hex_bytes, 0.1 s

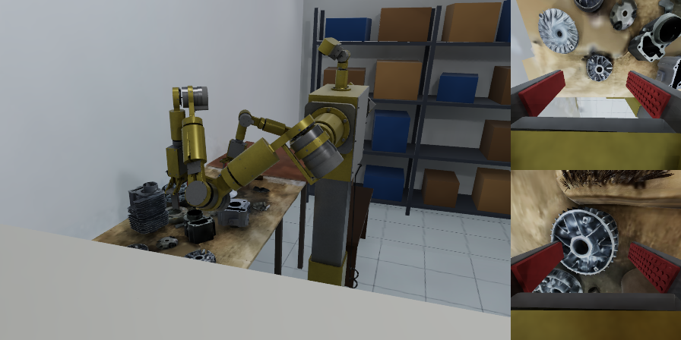R -133 740 1938, -23 97 6, 94 24 -23, 83. L -236 530 1136, 0 100 1, 37 -1 93, 83. Camera 773, 0 34 94, 100 0 0

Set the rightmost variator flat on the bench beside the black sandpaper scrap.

7F480B84F81E7ED7FF000800800800800800800000
